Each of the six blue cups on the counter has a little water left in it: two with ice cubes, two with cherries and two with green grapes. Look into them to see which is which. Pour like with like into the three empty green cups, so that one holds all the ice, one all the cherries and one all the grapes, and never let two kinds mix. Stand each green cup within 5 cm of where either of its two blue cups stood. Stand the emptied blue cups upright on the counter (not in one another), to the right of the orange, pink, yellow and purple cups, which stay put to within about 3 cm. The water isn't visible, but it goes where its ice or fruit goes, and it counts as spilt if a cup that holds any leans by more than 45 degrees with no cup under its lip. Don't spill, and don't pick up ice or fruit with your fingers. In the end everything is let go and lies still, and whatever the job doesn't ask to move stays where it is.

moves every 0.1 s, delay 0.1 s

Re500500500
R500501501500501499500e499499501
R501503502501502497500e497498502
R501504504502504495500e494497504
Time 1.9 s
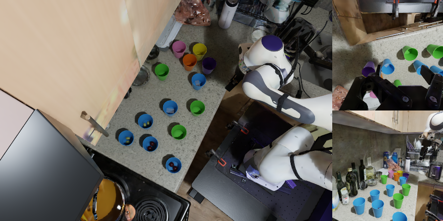C574 R571782360486599500437491423087e643688261

R502506506503506493500e492496506
R502507508504508491500e489494507
R501508511505509489500e486493509
R501509513506510488500e484492511
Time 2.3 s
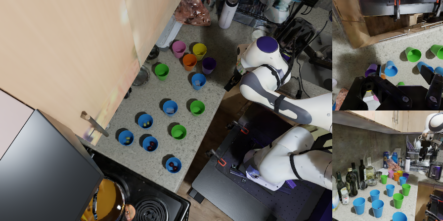C574 R572784361493600502432497427087e641687263

R500509515508511487500e481491513
R498509516509512487500e479491515
R497509518511512486500e477491516
R495510518512512487500e475491517
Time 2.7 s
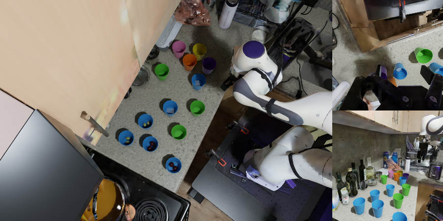C574 R572788364506599510425511435087e636685266

R492510519513512487500e473491518
R490510519515513488500e472491519
R487510520516512489500e471492520
R483511519517512491500e469493521
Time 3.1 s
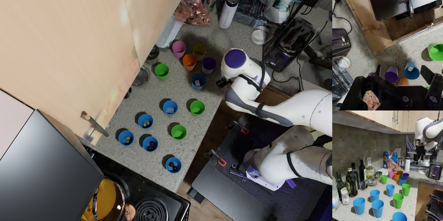C574 R570791368521596521420529448087e630683270

R479512519518511492500e468494522
R476513517519510494500e467495522
R472514516519508496500e467496522
R468515513520507498500e466497522
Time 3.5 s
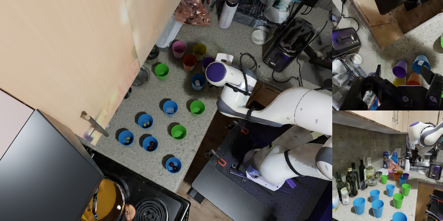C574 R564794372530588536418543462087e622681275

R465516511520506500500e466498522
R462518508519504502500e466499522
R459520505518503504500e466501522
R457522502517502506500e466502521
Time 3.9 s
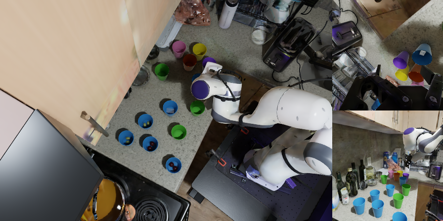C574 R554799373532580551416549475087e613681280

R455523498516501508500e467503521
R453525494514500510500e467504520
R452527490513499512500e468505520
R452528487511498513500e469506519
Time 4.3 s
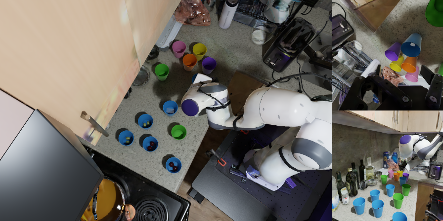C574 R541806370525574563412545483087e604682285

R453529484509498514500e470507518
R454529480507497515500e472508518
R455529477505497516500e473508516
R457529474503497516500e475509515
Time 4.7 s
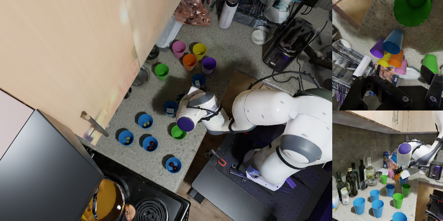C574 R528814364513570570407533484087e596684290

R460528472502497515500e476509515
R462528471500497515500e477509514
R465527471499497514500e479509513
R469525473497497514500e481509513
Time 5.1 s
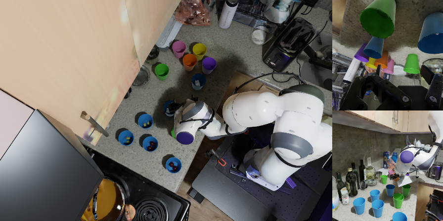C574 R517822354500570571404519481087e590686293

R472523474497498513500e483508511
R475521474496498512500e485508510
R478518476496498510500e487507509
R481516478496498509500e489506508
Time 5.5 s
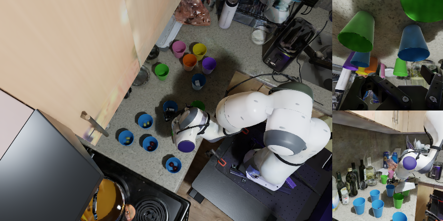C574 R510828346491571569403507479087e585688295

R484513482497498507500e491505507
R487510486497499506500e493504505
R491507491498499504500e495503504
R493504495498499503500e498502503
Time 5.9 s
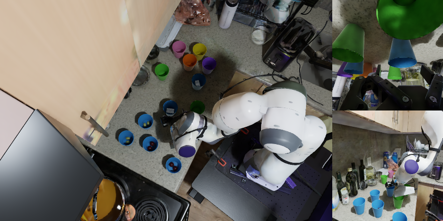C574 R507831341486572568402502478087e583689297

R495502498
R496501499
R497501499
R497501499
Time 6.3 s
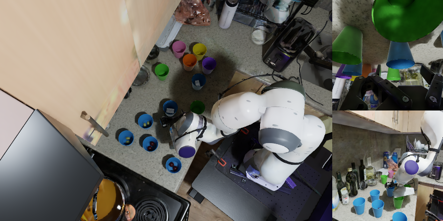C574 R506832340485572567403501478087e583689297

R498501500
hold
hold
hold
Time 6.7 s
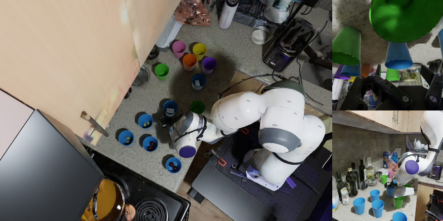C574 R506832340484573567403500477087e583689297

hold
hold
hold
hold
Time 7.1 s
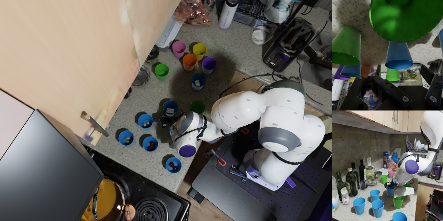C574 R506832340484573567403499477087e582690298

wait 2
R499505502
R497511505
R495518509
R493524512
R493528515
R494531516
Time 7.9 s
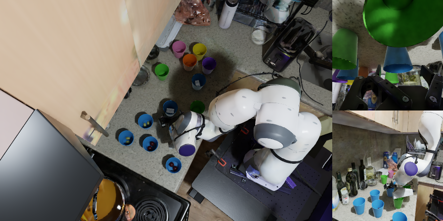C574 R504837342483574566403499476087e579693302

R495528519
R496524521
R496516523
R495510525
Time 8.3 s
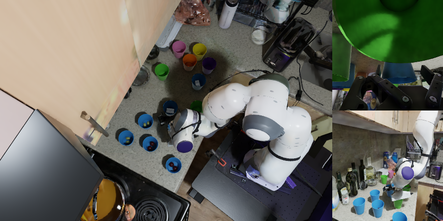C574 R503845347483574565403499476087e574697307

R496504523
R496502519
R498501513
R500500507
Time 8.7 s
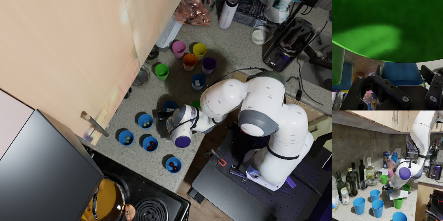C574 R501846352483573566403498478087e573699310

R501500504502500499460
R501500503502499499460
R501500503502499499460
R502500503501500499460
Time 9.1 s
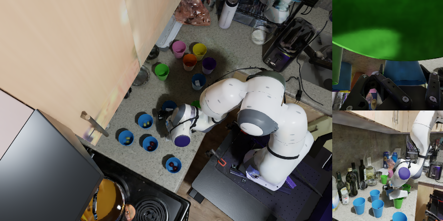C574 R501846352483573566403498477077e573700310

R502500503501500499460
R502500502501500499460
R502500501
hold
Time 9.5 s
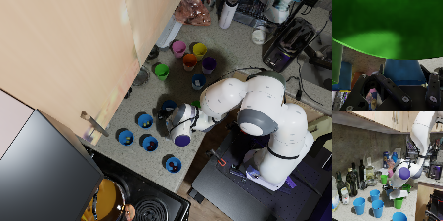C574 R501846353483573566403498477077e573700310

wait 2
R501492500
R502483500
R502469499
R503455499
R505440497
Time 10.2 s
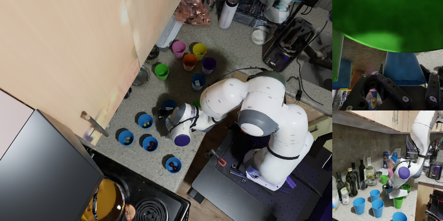C574 R500842354484573567403499477077e575697308

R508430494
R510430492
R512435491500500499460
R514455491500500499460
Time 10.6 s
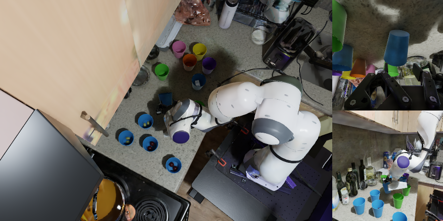C574 R499825354483572567403499478048e582691301

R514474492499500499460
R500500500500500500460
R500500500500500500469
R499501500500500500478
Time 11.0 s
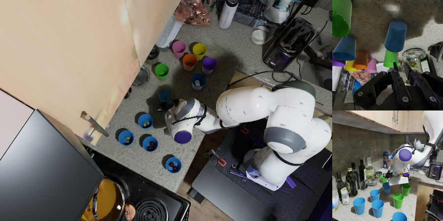C574 R500819354483571568403499477011e587687296

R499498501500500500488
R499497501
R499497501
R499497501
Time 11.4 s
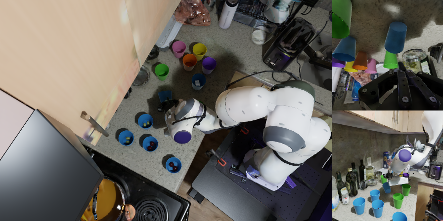C574 R500820354483571568403499477000e587688297

R498498503495500499540
R498498505490501498540
R498500507483501496540
R497500508477501495540
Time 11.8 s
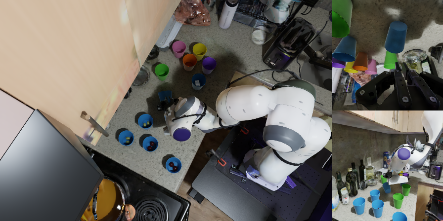C574 R500820356486576564402499479021e588688298

R496501510474501495540
R494502510473500496540
R493504510473500496540
R492507508473500496538
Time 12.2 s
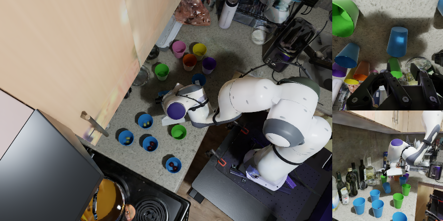C574 R500819360493590543402500482058e589688301

R491509506473499497529
R491511506473500496520
R492514506473500495510
R491515506472500495500
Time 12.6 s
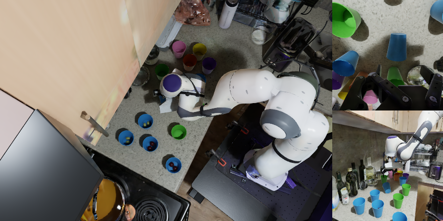C574 R500821363496598518401500483087e588691308

R490518506471500496500
R489520506470501496500
R489523506470501496500
R487525506469501497500
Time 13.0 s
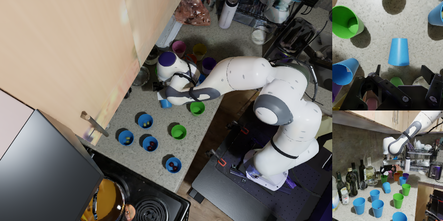C574 R500826367502600493401501484087e586698320

R486525504472501498500
R486523502475501499500
R486520500479501499500
R487514497482501499500
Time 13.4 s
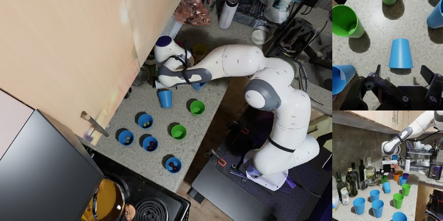C574 R499834370505595471401501486087e583709332

R488510496485501500500
R489507495487500500500
R491506495488500500500
R493506494489500500500
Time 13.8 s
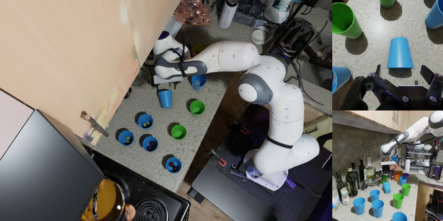C574 R498837372506592461401501486087e581717338

R493506494489501500500
R494504493491501500500
R494501493493500501500
R495499492495500501500
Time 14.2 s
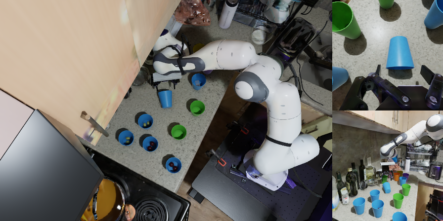C574 R497840372507590456401501487087e580722341

R495497491495500501500
R496496490495500500500
R497496490496500500500
R497498492497500500500
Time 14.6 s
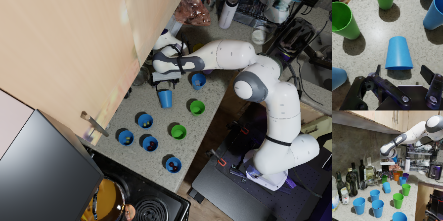C574 R497839371506589454401500487087e580723341

R498500495
R499501497
hold
hold
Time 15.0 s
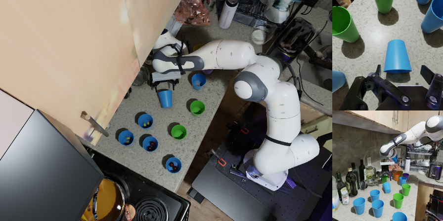C574 R496839370506588452401499487087e580723341

hold
hold
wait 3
R501506501
R500512501
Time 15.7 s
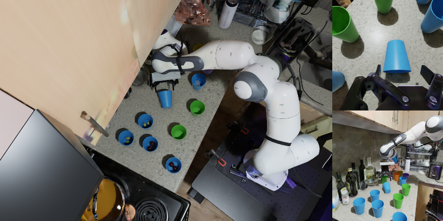C574 R496839370506588453401500487087e579723342

R499519499
R499525499
R499528500
R498528501
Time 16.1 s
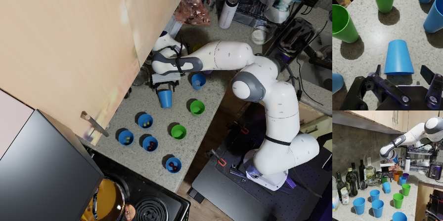C574 R497844368507587451401501487087e579725342

R498524503
R498520504503499502500
R498517504503499501500
R498515505504499501500
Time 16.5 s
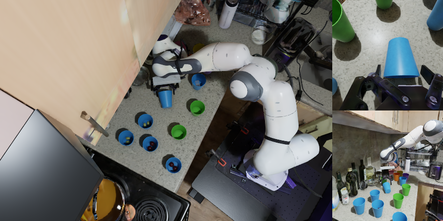C574 R497849367507586450401500487087e578728344

R498514505504499501500
R498514505504499501500
R499514505504499501500
R499513505504499501500
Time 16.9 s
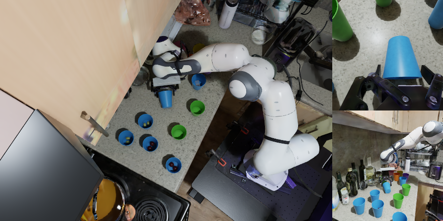C574 R497852367506586450401500488087e578730344

R499510505504499501500
R499508505504499501500
R499506506504499501460
R499505506504499501460
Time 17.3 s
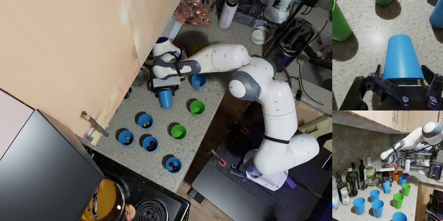C574 R497853367506586450401500488084e577730344

R499505506504499501460
R499505504503499501460
R500505504503499501460
R500505503502500500460
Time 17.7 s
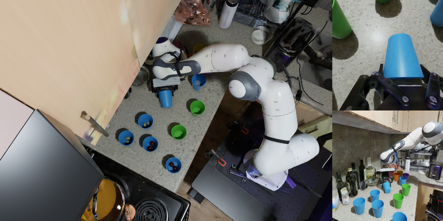C574 R497853368506587451401500486077e577730344

R500504502
R501504501
R501504501
R501504501
R501504501
R501504501
R501504501
R501504501
R501504501
R501504501
R501504501
R501504501
R501498501503501500490
R501493501504501501490
R501483501510501501490
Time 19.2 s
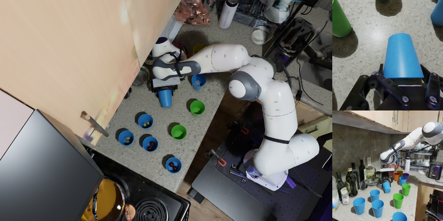C574 R496854369506588453401499486077e578729344

R503474499515501502490
R505466496520501501490
R509459492523502501490
R513457490524502500490
